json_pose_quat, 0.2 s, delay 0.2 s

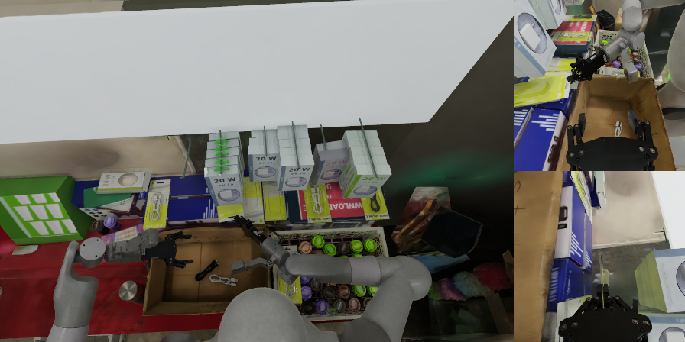R 411 83 280, 71 69 -14, 18 2 98, 1. L 293 233 366, 12 -86 -49, -99 -14 0, 69. Camera 71 11 1237, 49 -1 -87, -5 -100 -2
{"right": {"position": [0.411, 0.083, 0.280], "rotation": [0.223, 0.333, 0.679, 0.616], "gripper": 0.001}, "left": {"position": [0.293, 0.233, 0.366], "rotation": [0.330, 0.653, -0.566, 0.380], "gripper": 0.069}}

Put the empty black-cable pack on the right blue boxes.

{"right": {"position": [0.411, 0.084, 0.251], "rotation": [0.254, 0.362, 0.664, 0.603], "gripper": 0.000}, "left": {"position": [0.293, 0.232, 0.366], "rotation": [0.330, 0.654, -0.565, 0.380], "gripper": 0.071}}
